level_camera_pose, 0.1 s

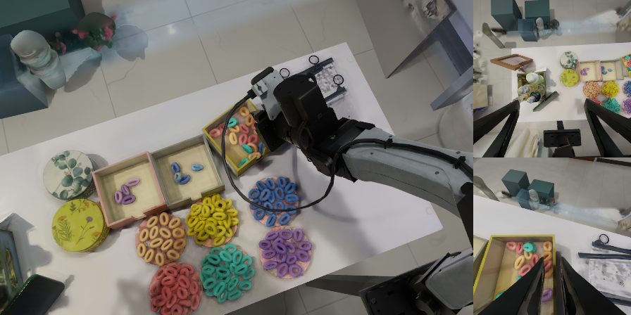R 46 693 307, -46 70 55, 77 1 64, 25. L -377 440 -1, -16 88 45, 95 1 32, 98. Camera 759, 0 96 29, 100 0 0
R511673327454570555577501564025 L406610250484588545595501532098

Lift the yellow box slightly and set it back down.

R511675328454570555577500564024 L406610250484588546595501532098
